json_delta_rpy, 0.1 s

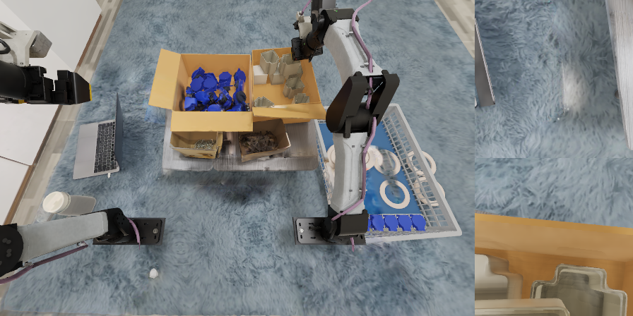R 621 -257 117, 56 11 -82, 21 -98 1, 4. L 278 352 300, 47 -2 -88, -2 -100 2, 94. Camera -7 -36 618, 38 1 -93, 0 -100 -1

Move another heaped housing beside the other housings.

{"right": {"position": {"x": -0.1, "y": 0.1, "z": -0.6}, "rotation": {"roll": 0.0, "pitch": -0.1, "yaw": 0.1}, "grip": 0.26}}
